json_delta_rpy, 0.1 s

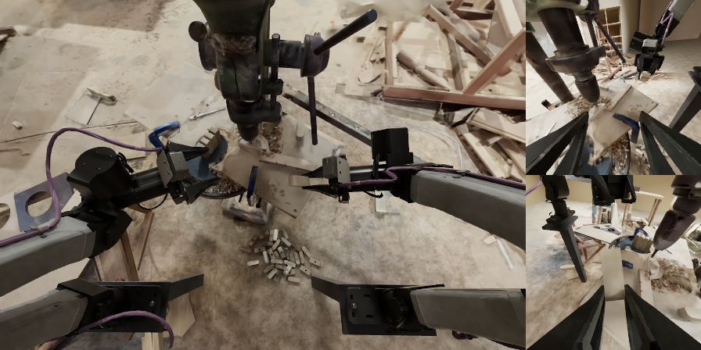R 269 -125 102, 6 93 -37, 99 -1 13, 24. L 281 99 164, 43 -88 -19, -90 -41 -12, 66. Camera 96 -15 612, 35 0 -94, 1 -100 1

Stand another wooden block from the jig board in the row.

{"right": {"position": {"x": -5.4, "y": 6.6, "z": 2.3}, "rotation": {"roll": 1.1, "pitch": 0.3, "yaw": -0.4}, "grip": 0.15}, "left": {"position": {"x": -5.0, "y": -6.1, "z": 4.3}, "rotation": {"roll": -0.9, "pitch": -1.1, "yaw": -2.6}}}
